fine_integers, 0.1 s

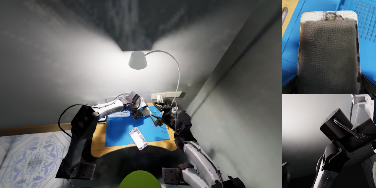R 300 -128 254, 63 78 -6, -22 10 -97, 98. L 390 -48 45, 18 -49 -85, -87 -48 8, 71. Camera -57 -52 844, 62 0 -78, 4 -100 3
30019,-12754,25412,-14742,7227,-3398,9786,38965,-4775,4456,23684,-13654,5945,7105

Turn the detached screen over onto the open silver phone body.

30020,-12754,25424,-14725,7220,-3400,9820,37967,-4185,11676,23562,-11600,7231,2982
